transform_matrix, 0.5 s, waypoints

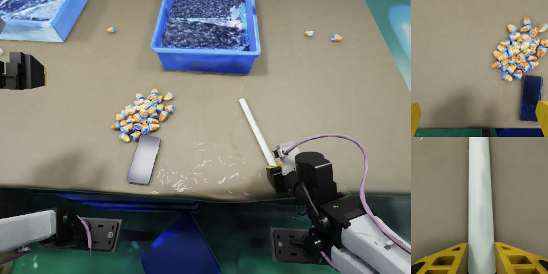R 208 -233 16, 64 23 -73, 34 -94 0, 21. L 270 358 311, 48 0 -88, 3 -100 2, 94. Camera 3 -40 617, 45 4 -89, 5 -100 -2
right matrix: 0.691 0.340 0.638 0.208 0.246 -0.941 0.234 -0.233 0.680 -0.004 -0.733 0.016; gripper: 0.021
left matrix: 0.878 0.028 0.478 0.270 0.032 -0.999 -0.002 0.358 0.478 0.017 -0.878 0.311; gripper: 0.094

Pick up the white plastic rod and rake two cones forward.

right matrix: 0.630 0.312 0.711 0.230 0.208 -0.950 0.234 -0.233 0.748 0.000 -0.663 0.051; gripper: 0.000
